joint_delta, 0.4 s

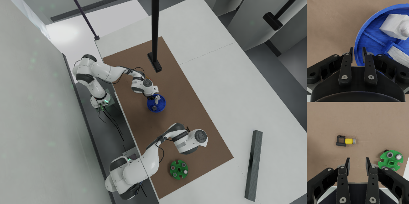R joints 0 -6 2 -102 0 99 1, 539 -386 335, 4 1 -100, 2 -100 -1, 38. L joints 8 -2 -46 -128 -2 129 -66, 434 112 114, 0 -2 -100, 54 -84 2, 25. Camera 273 -331 1453, 13 28 -95, 91 -42 0

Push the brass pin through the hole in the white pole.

R530432543404500582583523 L499438513529452426536499
